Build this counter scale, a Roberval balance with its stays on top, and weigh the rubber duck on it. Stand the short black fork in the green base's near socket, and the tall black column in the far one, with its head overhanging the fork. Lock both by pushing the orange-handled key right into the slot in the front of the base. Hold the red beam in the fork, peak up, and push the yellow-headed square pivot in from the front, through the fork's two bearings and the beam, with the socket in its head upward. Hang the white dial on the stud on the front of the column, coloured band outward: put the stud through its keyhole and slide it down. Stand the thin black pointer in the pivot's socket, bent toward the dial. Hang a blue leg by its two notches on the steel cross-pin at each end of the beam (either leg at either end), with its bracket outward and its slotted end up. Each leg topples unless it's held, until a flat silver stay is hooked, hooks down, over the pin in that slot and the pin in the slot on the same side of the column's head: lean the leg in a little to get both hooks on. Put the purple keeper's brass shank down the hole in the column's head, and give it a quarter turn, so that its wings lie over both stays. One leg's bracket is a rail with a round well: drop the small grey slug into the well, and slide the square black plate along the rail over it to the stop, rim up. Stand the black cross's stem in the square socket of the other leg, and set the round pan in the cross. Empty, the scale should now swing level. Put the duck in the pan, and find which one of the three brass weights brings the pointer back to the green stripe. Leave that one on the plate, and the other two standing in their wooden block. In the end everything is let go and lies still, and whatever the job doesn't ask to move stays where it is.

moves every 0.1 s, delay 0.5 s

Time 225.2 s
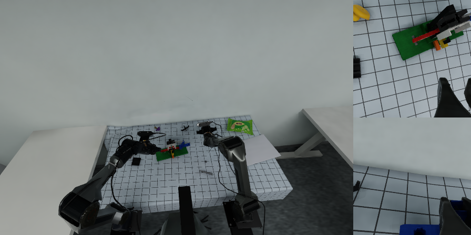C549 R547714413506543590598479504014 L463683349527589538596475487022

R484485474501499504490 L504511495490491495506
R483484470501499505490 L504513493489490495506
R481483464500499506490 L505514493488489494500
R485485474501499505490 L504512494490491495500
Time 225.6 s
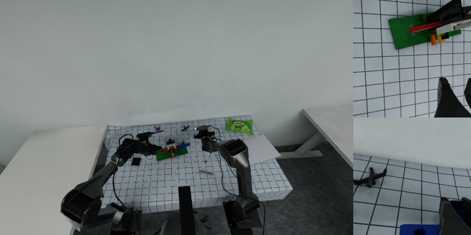C549 R541711402502546589598483507014 L464685348530589533595468501022

R485486473501499505490 L504512494490491495500
R484487469501499506490 L504513493489490495500
R482486462500498507490 L504515492487488494500
R480486460500498507490 L504516491486487494505
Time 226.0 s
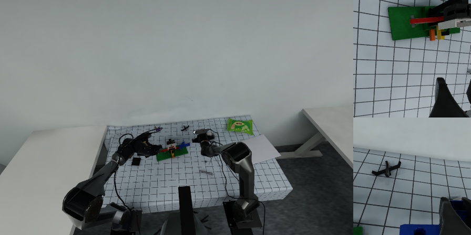C549 R536709392498548588599487509014 L465686347532590529592463513027

R480487460500498508490 L504517490486487494505
R480488461500498508490 L505517489486487494500
R479490462500498508490 L505517489485487494500
R478491462500498509490 L505516489485486495500
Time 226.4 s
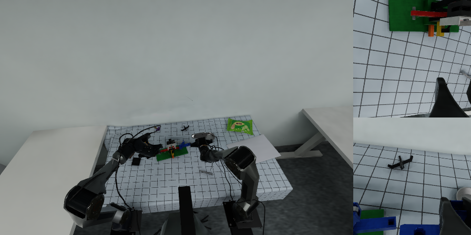C549 R532706381494550586599492511014 L466688346535590526587459525027

R479492464499498509490 L504516490486487495500
R477494465499498509490 L504516490486487495505
R474496466498498508490 L504517489485487495505
R474497469498498508490 L504516489485487495500
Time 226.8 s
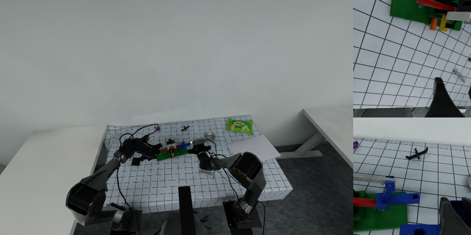C549 R525704368487552585599499515014 L467691344539590521580456542032

R473500471497499507490 L504516489485486495500
R471502473497499507490 L504516489485486495500
R469503475498499507490 L504515489486487496500
R466506477498499506490 L504515489486487496505
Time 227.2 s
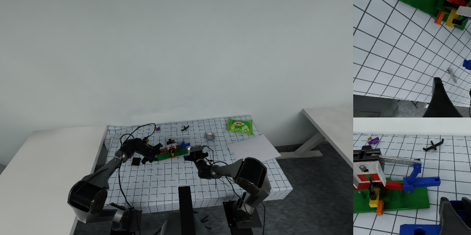C549 R517704356480553582598508518014 L469693343542590516570457557036

R465509478497499505490 L505515489485487496505
R465510478497499504490 L504515490485487495500
R477505485499499503490 L505516489484485495500
R488501493 L505517487482483495500
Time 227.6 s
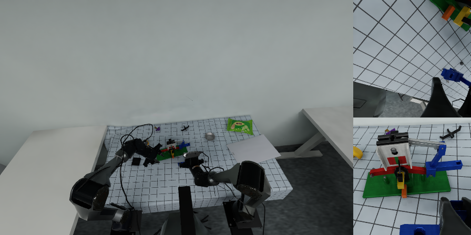C549 R509705346475556579597515520014 L470696341545589512558461571036

R496497498 L506518486480481495500
R498496500 L506519487480480494500
R498496500 L506518487480480494500
R498496500 L506518488480480495500
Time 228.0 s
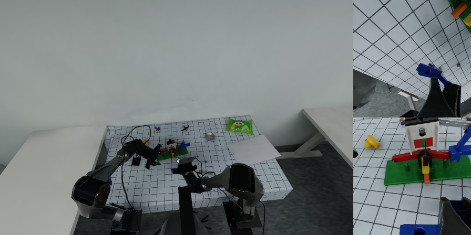C549 R498710339471558576596519522014 L471699340548587508546467583040

R498497500 L506517489480480495500
R498498500 L506518490480479496500
L506518490481479496500
L506518490481479496500
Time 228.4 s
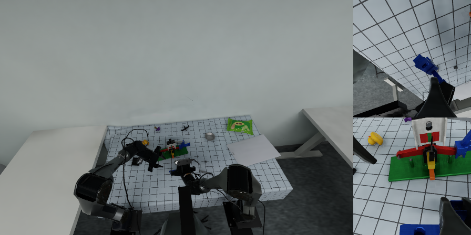C549 R498710339471558576596520522014 L473703336553585503526481595040

L504514492486485497500
L503513493487486498500
L502513493487487498500
L502513492486487498500
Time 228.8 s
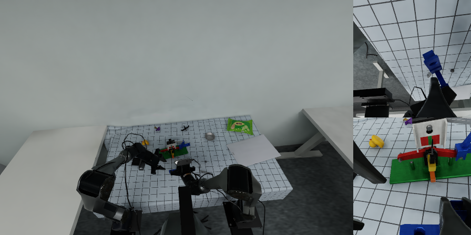C549 R497709339471557577596520522014 L475706334558582499505498600040

L503514492486487498500
L503513492486486498500
L503514491486486498500
L502512492489489499500
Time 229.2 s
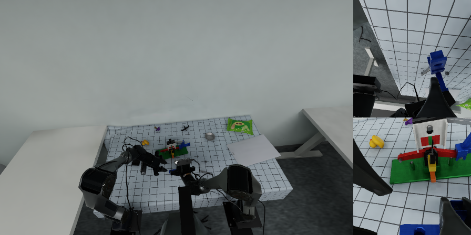C549 R497709339471557577596520522014 L477709332561579498490511599040

L501509494492493500500
L500507495495496500500
L499507495495497500500
L499507495496498500500
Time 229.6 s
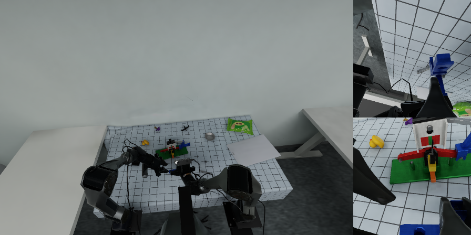C549 R497709339471557577596520522014 L478711331564577497478522595040

L499507495496498501500
L499506496497499501500
L500504497
L500502498
